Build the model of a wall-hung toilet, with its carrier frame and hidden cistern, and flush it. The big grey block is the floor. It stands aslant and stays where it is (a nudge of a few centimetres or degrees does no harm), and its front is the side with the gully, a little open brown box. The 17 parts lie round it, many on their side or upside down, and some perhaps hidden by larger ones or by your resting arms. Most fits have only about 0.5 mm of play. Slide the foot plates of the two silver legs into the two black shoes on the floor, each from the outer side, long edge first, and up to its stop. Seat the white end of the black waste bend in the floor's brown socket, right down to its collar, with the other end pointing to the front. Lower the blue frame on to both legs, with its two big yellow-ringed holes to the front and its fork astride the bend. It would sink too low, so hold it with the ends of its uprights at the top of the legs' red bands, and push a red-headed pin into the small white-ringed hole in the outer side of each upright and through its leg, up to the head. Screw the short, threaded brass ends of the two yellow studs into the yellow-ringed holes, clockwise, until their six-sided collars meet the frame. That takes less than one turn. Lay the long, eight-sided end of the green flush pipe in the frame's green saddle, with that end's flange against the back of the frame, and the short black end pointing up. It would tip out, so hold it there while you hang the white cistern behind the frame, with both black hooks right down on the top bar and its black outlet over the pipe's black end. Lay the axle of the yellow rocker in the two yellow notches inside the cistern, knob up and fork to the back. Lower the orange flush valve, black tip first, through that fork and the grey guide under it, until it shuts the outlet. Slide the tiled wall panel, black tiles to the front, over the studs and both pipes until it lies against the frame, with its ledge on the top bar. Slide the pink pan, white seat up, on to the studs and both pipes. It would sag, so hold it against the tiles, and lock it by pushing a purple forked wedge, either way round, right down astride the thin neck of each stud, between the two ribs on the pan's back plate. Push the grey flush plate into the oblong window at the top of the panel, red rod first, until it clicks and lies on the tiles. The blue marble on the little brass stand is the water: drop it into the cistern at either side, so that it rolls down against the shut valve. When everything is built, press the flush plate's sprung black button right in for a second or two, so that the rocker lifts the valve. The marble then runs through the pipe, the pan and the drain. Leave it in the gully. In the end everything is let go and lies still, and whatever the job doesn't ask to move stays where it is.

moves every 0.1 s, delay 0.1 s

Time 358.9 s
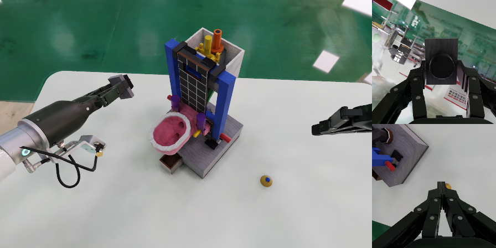C560 R565608306464589528593538498000e614514229 L452616347545541580416549523044e385554219

L523492469495502481490
L522488472494502480490
L522484473494502480490
L521481476495501480490
L522480476494502480490
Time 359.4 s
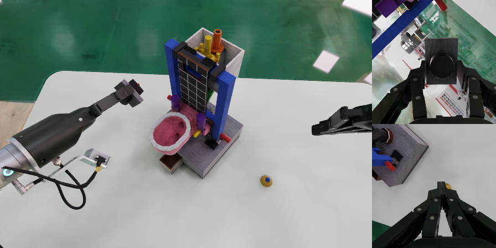C560 R565608306464589528593538498000e614514229 L461607335558528576438576520044e386563206

L523480476493503480490
L520477478494503481490
L519477479494503481490e506509489
L520478478493504481490
L521478478493505482490
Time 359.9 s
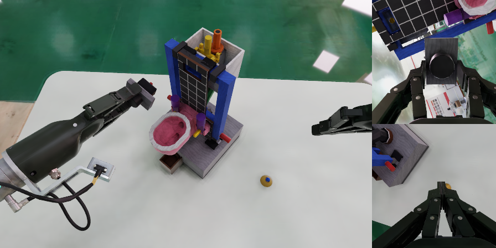C560 R565608306464589528593538498000e614514229 L471595325570514571468594513044e388566200

L520476479493506482490
L519475480493506482490
L522478486494505484490
L525481491495505486490
L520489498497503492490
